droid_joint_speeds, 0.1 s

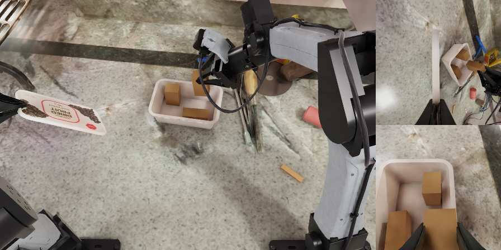R joints 15 112 77 -28 -44 -55, 395 -21 111, 13 76 -64, 99 -16 1, 26. L joints 46 75 73 -85 42 -5, 225 321 237, 50 -44 -75, 57 -48 67, 5. Camera -120 -10 730, 52 3 -85, 1 -100 -3

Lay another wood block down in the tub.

[0.30, 0.19, 0.70, -0.83, 0.72, 0.11, 0.84, 0.00, 0.00, 0.00, 0.00, 0.00, 0.00, 1.00]
